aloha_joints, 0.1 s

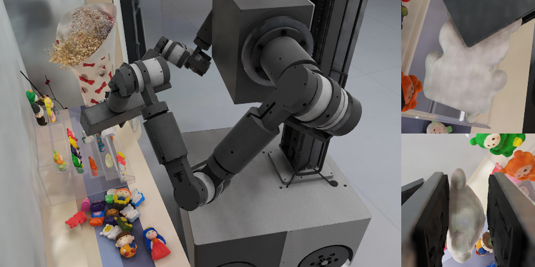R joints 123 -92 25 102 2 -59 -69, 495 17 200, 61 66 -44, -16 -44 -88, 17. L joints -123 -95 139 -113 -31 97 -3, 487 61 212, 23 -57 -79, -91 -41 4, 59. Torso joints 240. Base. Head 0 55. Camera 388 913 829, -15 -77 -62, -98 18 0
[-2.152, -1.659, 2.417, -1.970, -0.545, 1.694, -0.058, 0.69, 2.148, -1.603, 0.441, 1.786, 0.026, -1.026, -1.213, 0.20, 0.240, 0.000, 0.000, 0.000, 0.000, 0.959]

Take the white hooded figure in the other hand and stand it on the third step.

[-2.165, -1.634, 2.391, -1.974, -0.609, 1.675, -0.048, 0.70, 2.148, -1.603, 0.441, 1.786, 0.027, -1.027, -1.213, 0.15, 0.240, 0.000, 0.000, 0.000, 0.000, 0.959]
